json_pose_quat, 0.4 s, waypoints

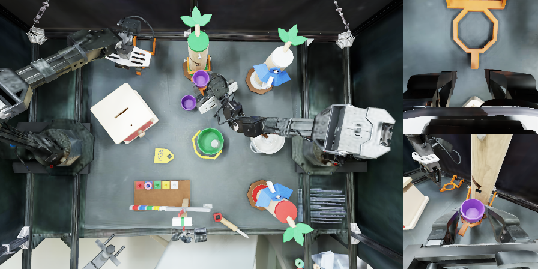R 238 -25 91, 77 55 -33, 58 -81 0, 56. L 287 216 55, 4 1 -100, -20 -98 -1, 36. Camera 2 -3 852, 6 -3 -100, 0 -100 3
{"right": {"position": [0.238, -0.025, 0.091], "rotation": [0.175, -0.776, -0.249, -0.553], "gripper": 0.056}, "left": {"position": [0.287, 0.216, 0.055], "rotation": [0.005, -0.995, 0.102, -0.022], "gripper": 0.036}}

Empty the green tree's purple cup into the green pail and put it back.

{"right": {"position": [0.237, -0.024, 0.082], "rotation": [0.177, -0.777, -0.253, -0.549], "gripper": 0.043}, "left": {"rotation": [0.004, -0.995, 0.101, -0.022]}}
